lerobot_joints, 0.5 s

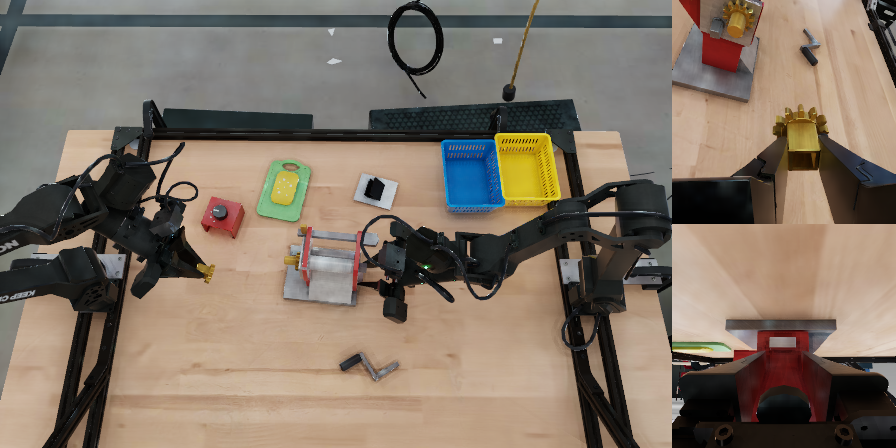R joints -5 103 34 33 1 2, 39 -42 42, 9 81 -58, -99 11 0, 32. L joints 33 40 31 -44 40 11, 5 239 166, -29 -74 -61, -92 4 39, 16. Camera -297 2 1028, 41 1 -91, 1 -100 -1
{"right_j1.pos": -4.7, "right_j2.pos": 103.0, "right_j3.pos": 34.2, "right_j4.pos": 33.3, "right_j5.pos": 1.0, "right_j6.pos": 1.7, "right_grip.pos": 41, "left_j1.pos": 32.8, "left_j2.pos": 39.8, "left_j3.pos": 31.5, "left_j4.pos": -44.1, "left_j5.pos": 39.7, "left_j6.pos": 10.6, "left_grip.pos": 20}

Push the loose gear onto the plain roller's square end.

{"right_j1.pos": -4.7, "right_j2.pos": 103.0, "right_j3.pos": 34.2, "right_j4.pos": 33.3, "right_j5.pos": 1.0, "right_j6.pos": 1.7, "right_grip.pos": 40, "left_j1.pos": 32.1, "left_j2.pos": 44.7, "left_j3.pos": 29.1, "left_j4.pos": -32.6, "left_j5.pos": 38.9, "left_j6.pos": 10.2, "left_grip.pos": 0}
